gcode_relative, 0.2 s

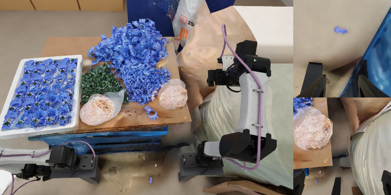R 273 -358 761, 47 -1 -88, -1 -100 0, 90. L 20 515 188, 18 -19 -97, 95 30 11, 38. Camera -192 -11 1335, 55 -3 -83, -2 -100 3

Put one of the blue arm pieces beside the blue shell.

T2 G91 G1 X6.3 Y-3.6 Z-20.8 A0.0 B1.4 C4.6 S37.2
